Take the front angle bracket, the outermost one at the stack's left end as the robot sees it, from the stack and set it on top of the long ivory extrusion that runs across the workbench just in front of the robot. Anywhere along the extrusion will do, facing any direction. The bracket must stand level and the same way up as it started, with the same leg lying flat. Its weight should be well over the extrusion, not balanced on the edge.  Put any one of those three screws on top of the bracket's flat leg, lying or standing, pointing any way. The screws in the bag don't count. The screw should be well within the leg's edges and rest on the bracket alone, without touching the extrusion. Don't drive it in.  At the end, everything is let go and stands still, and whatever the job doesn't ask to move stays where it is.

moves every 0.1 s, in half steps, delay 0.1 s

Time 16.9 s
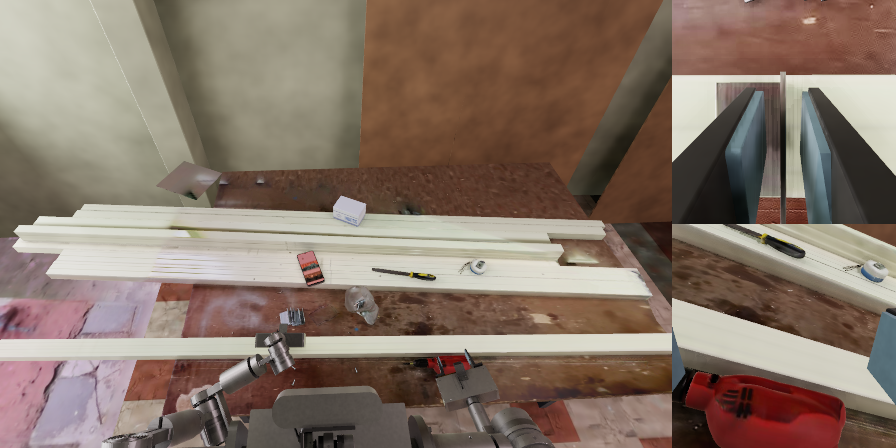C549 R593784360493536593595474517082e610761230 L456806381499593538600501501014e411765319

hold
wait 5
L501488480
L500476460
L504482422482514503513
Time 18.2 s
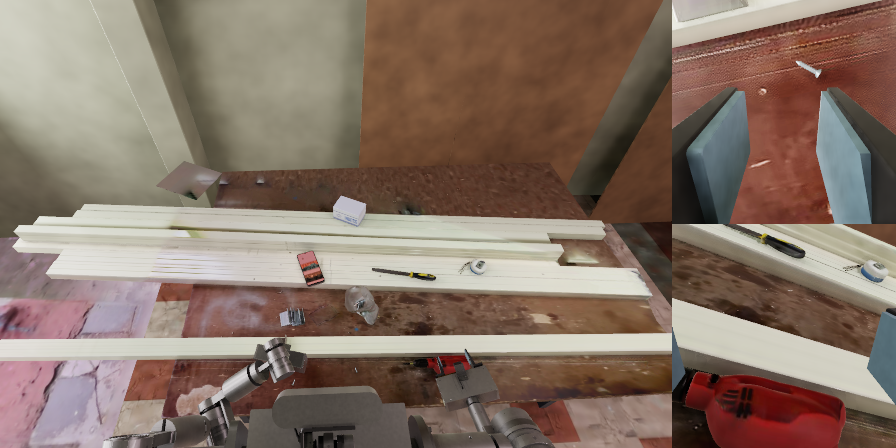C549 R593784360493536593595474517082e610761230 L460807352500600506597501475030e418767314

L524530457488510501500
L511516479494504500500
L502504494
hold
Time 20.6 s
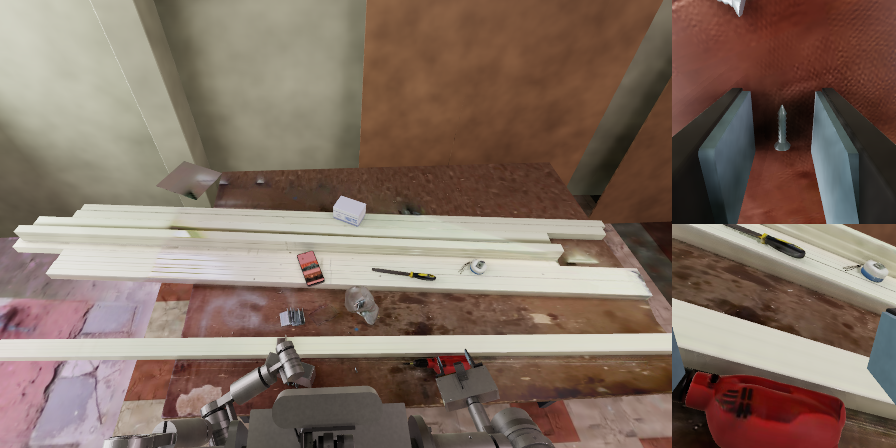C549 R593784360493536593595474517082e610761230 L464820350501600500596499470024e419768313

L500500500500500500476
L500500500500500500492
hold
hold
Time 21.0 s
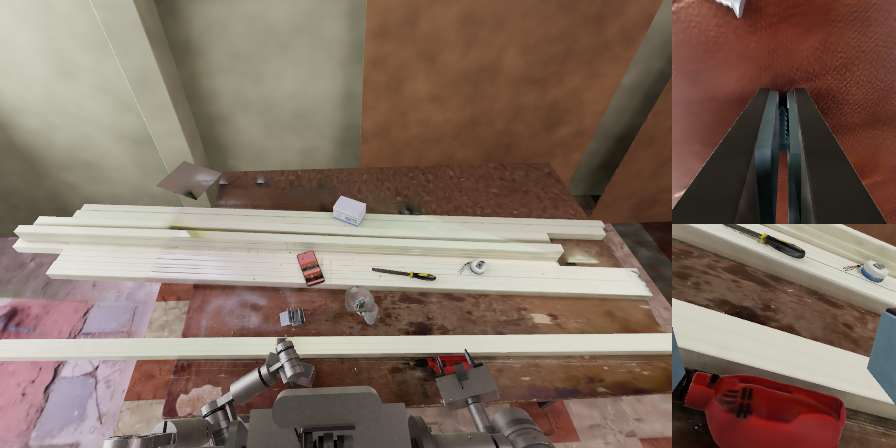C549 R593784360493536593595474517082e610761230 L464820350501600500596499470003e419768313

hold
L500480500
L500460502
L497444516
L495434528
L499462520
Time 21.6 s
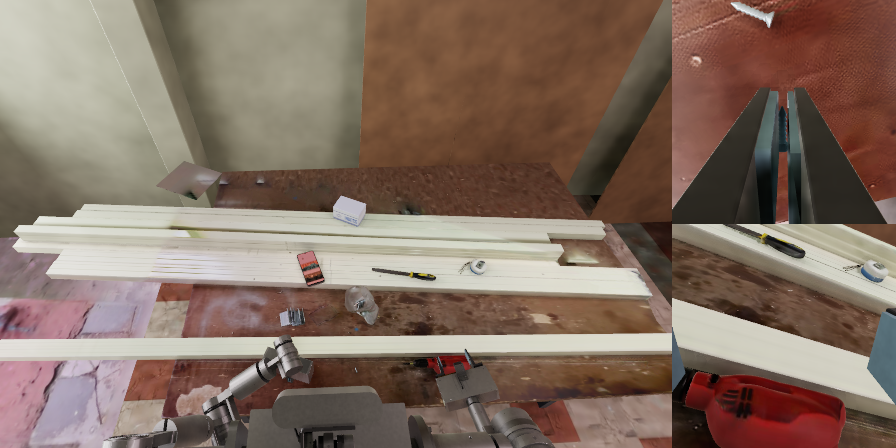C549 R593784360493536593595474517082e610761230 L463810353500600500596500471003e420766316

L502492506
hold
hold
L488490507500498500498
L475482515502496500498
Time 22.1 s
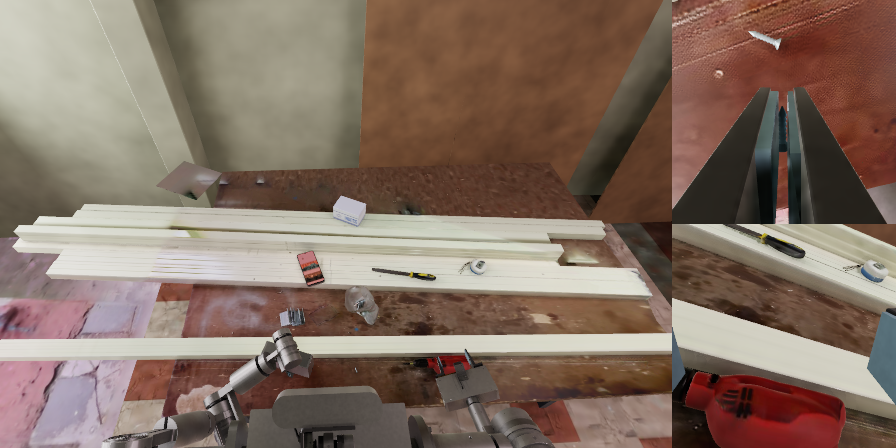C549 R593784360493536593595474517082e610761230 L462808354501600499596499471003e420764319

L458472538504482500498
L445464555506468500498
L456472572506466500498e468470543
L470484583506466498498e470460549
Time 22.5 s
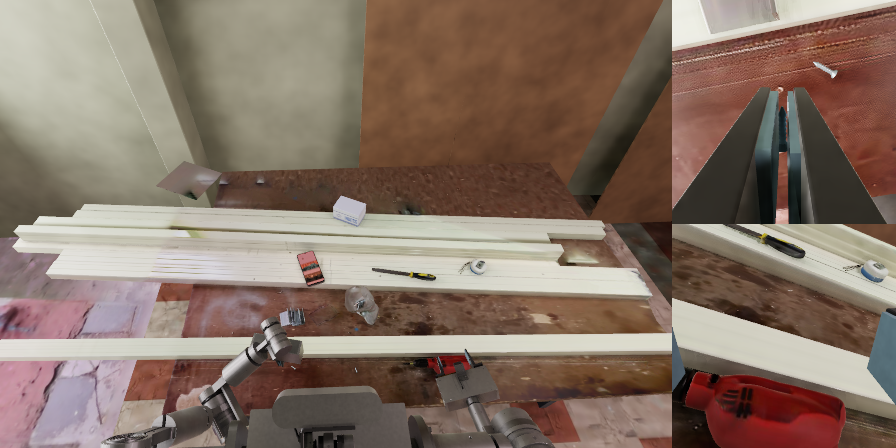C549 R593784360493536593595474517082e610761230 L453802365500600503599500490003e417761323

L481492567504480500498
L494500544502492500498
L499500522
L500498504e492492510
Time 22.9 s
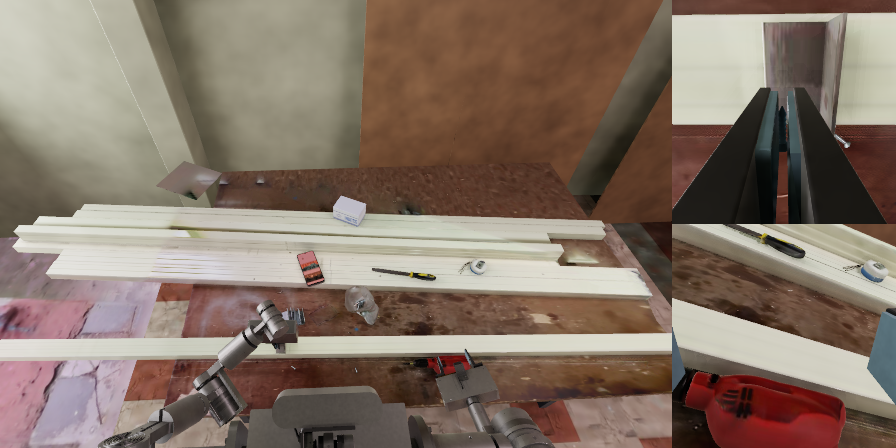C549 R593784360493536593595474517082e610761230 L450801375500600505600500501003e413755329

Le490494508
hold
hold
hold
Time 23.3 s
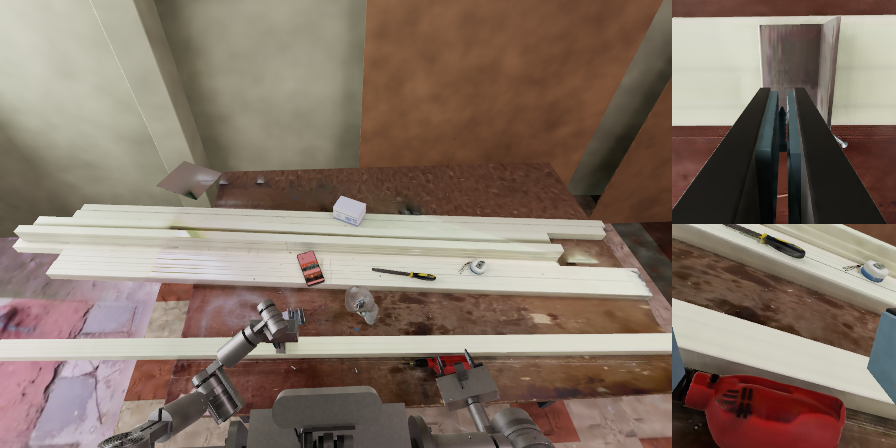C549 R593784360493536593595474517082e610761230 L451801375500600505600500501003e412755330

L500516510
L499534520
L499532514
L500526506e488494507
L500520502e486492509
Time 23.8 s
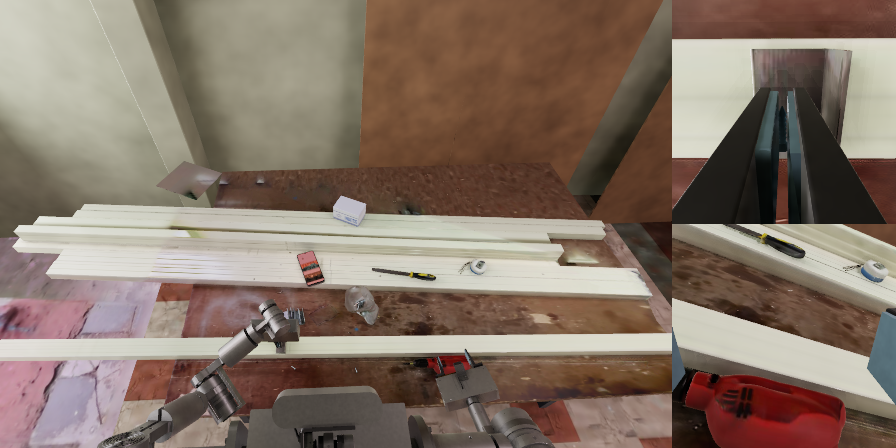C549 R593784360493536593595474517082e610761230 L451807378501600506600499501003e412754330

L498512502
L500504500
hold
hold
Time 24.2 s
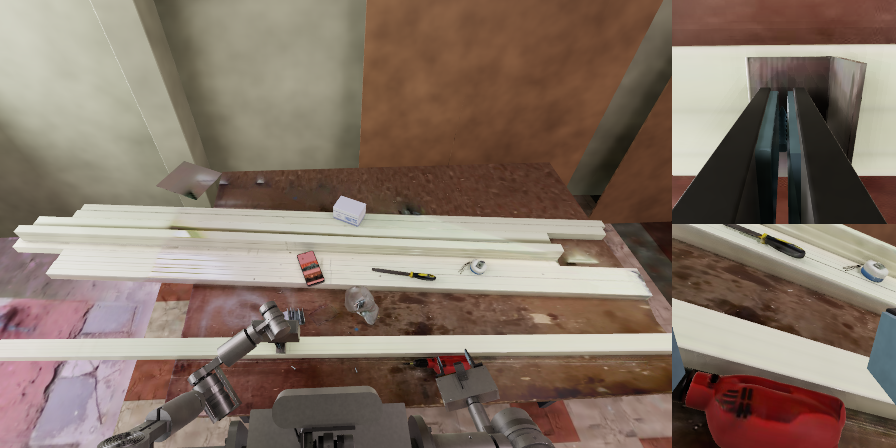C549 R593784360493536593595474517082e610761230 L451809379500600506600500501003e410754331

hold
L500500500500498500514
L500500500500498500507
hold
hold
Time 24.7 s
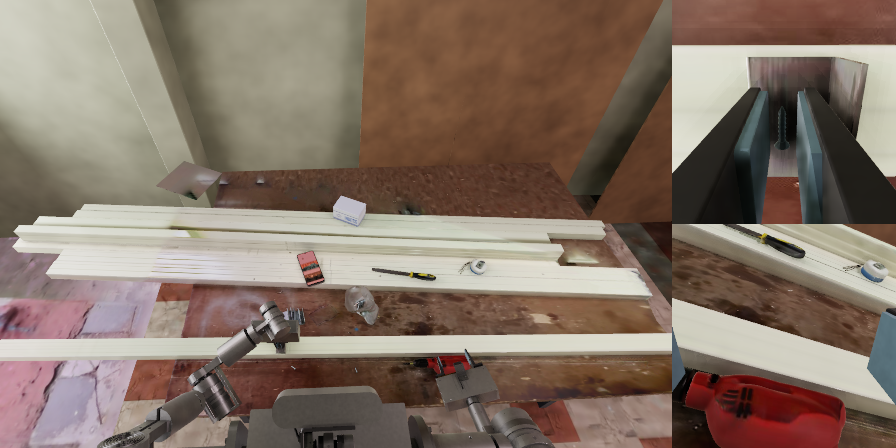C549 R593784360493536593595474517082e610761230 L451809379500600506600500501008e410754331

hold
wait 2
L500486500
L498472500
L494448496
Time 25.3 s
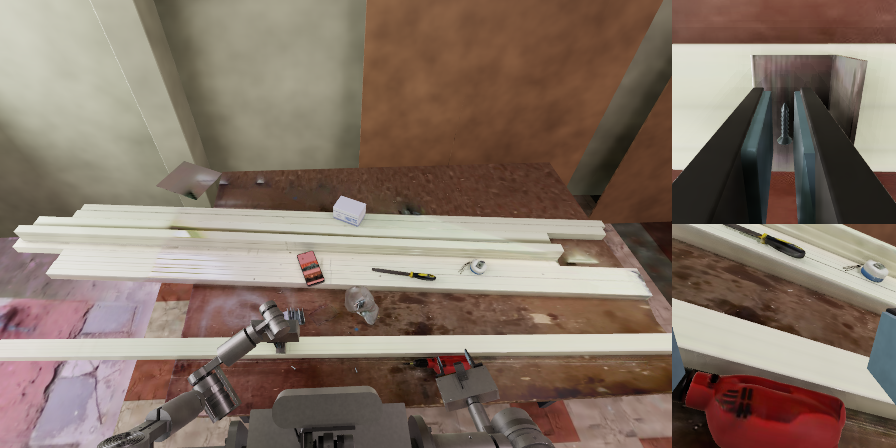C549 R593784360493536593595474517082e610761230 L450807378500600506600500501008e410754331

L490430492
L479438469500500500524
L469450446500500500524e468510494
L474468455500500500518e470510495
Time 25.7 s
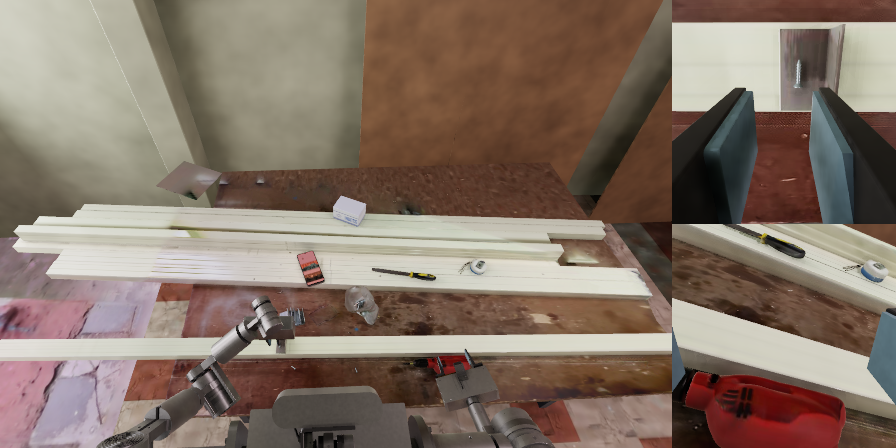C549 R593784360493536593595474517082e610761230 L447793373500600506600500502027e409752332

L481482469500500500508
L493492484
hold
hold
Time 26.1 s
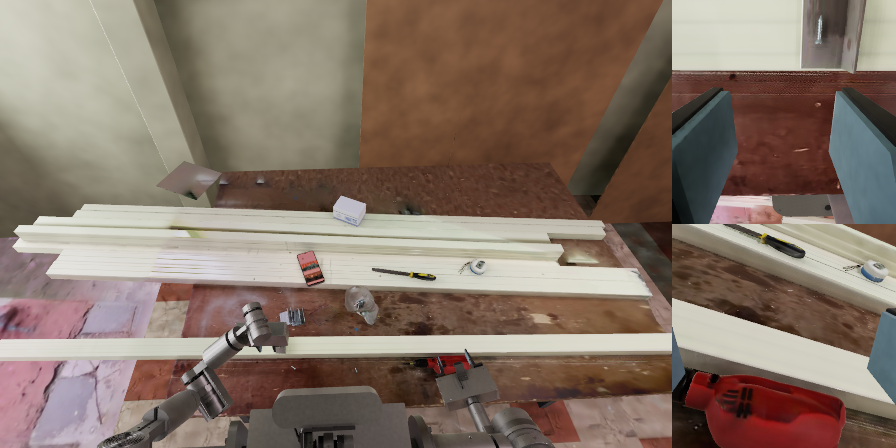C549 R593784360493536593595474517082e610761230 L444790368500600506600500502040e405754331

hold
hold
hold
hold
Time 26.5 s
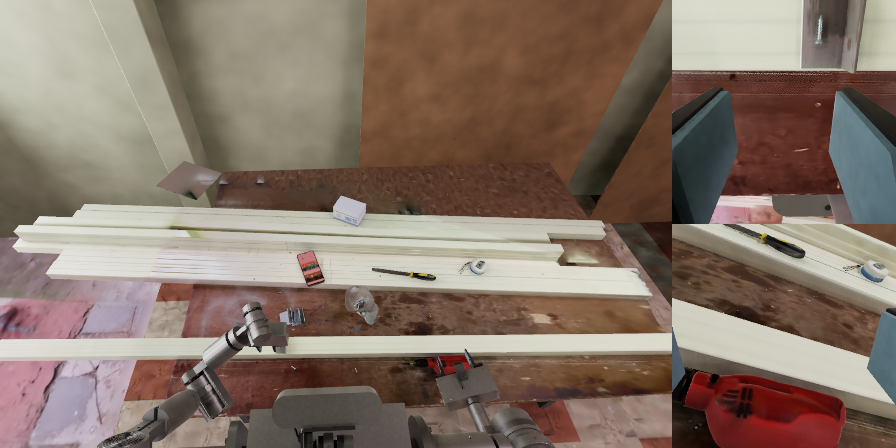C549 R593784360493536593595474517082e610761230 L444790368500600506600500502040e405754331

hold
hold
hold
hold
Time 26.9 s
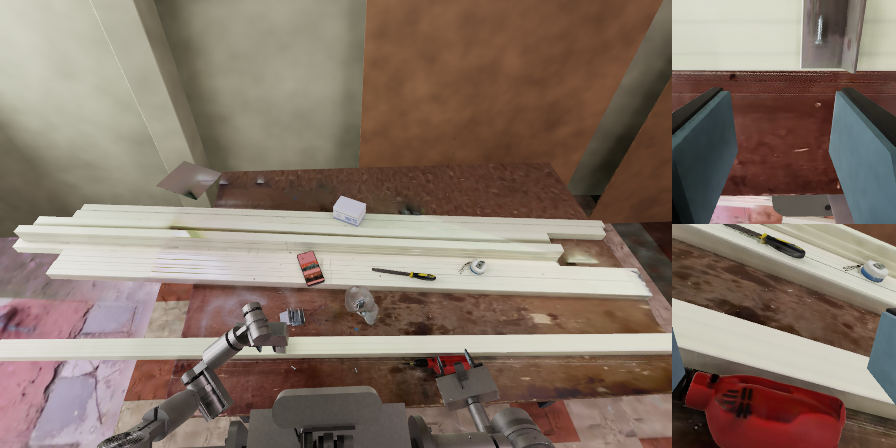C549 R593784360493536593595474517082e610761230 L444790368500600506600500502040e405754331

hold
hold
hold
hold
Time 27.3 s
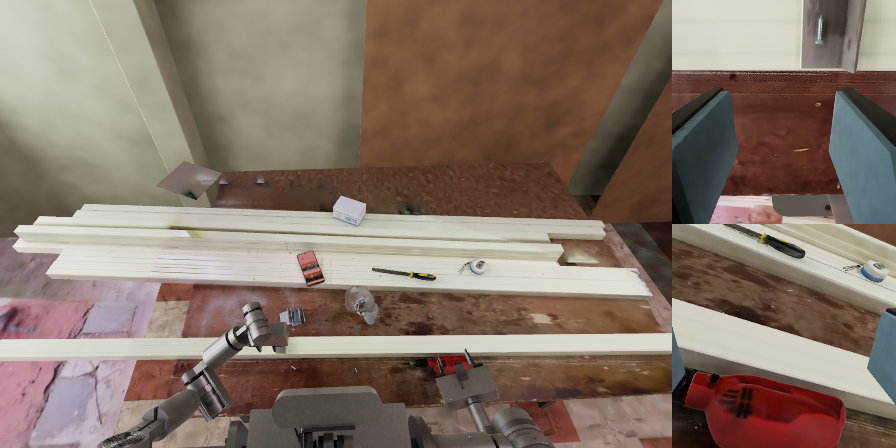C549 R593784360493536593595474517082e610761230 L444790368500600506600500502040e405754331

done
